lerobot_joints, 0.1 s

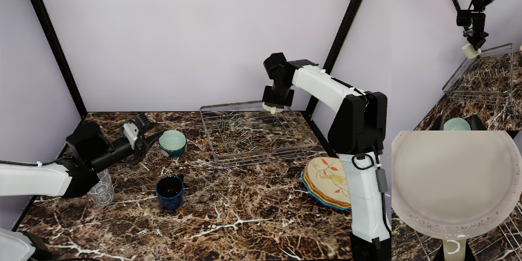R joints 17 130 128 -59 20 31, 546 -306 177, 52 -21 -83, -36 -93 1, 15. L joints -36 77 29 50 14 26, 304 126 258, 64 -77 3, -68 -59 -44, 31. Camera -179 20 667, 76 -1 -65, -1 -100 0
{"right_j1.pos": 16.6, "right_j2.pos": 130.5, "right_j3.pos": 127.9, "right_j4.pos": -59.1, "right_j5.pos": 19.8, "right_j6.pos": 31.2, "right_grip.pos": 16, "left_j1.pos": -36.1, "left_j2.pos": 76.9, "left_j3.pos": 29.4, "left_j4.pos": 50.0, "left_j5.pos": 13.7, "left_j6.pos": 26.2, "left_grip.pos": 33}

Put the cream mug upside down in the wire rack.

{"right_j1.pos": 16.8, "right_j2.pos": 127.8, "right_j3.pos": 120.5, "right_j4.pos": -50.9, "right_j5.pos": 19.7, "right_j6.pos": 30.8, "right_grip.pos": 0, "left_j1.pos": -36.1, "left_j2.pos": 76.9, "left_j3.pos": 29.4, "left_j4.pos": 50.0, "left_j5.pos": 13.7, "left_j6.pos": 26.2, "left_grip.pos": 35}
